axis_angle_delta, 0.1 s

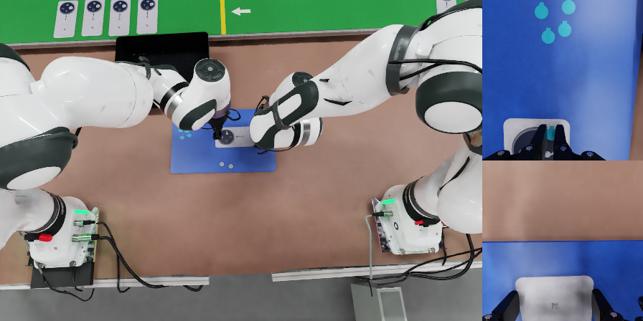R 259 -78 9, 0 28 -96, -100 -1 0, 73. L 275 53 30, 1 2 -100, 100 2 1, 11. Camera -158 -8 1029, 31 -1 -95, -4 -100 0

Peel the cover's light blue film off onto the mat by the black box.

right position: 0.0 0.0 0.0; gripper: 6.0
left position: -0.9 4.4 1.2; rotation: -0.48 0.55 -0.68 1.4; gripper: 0.4
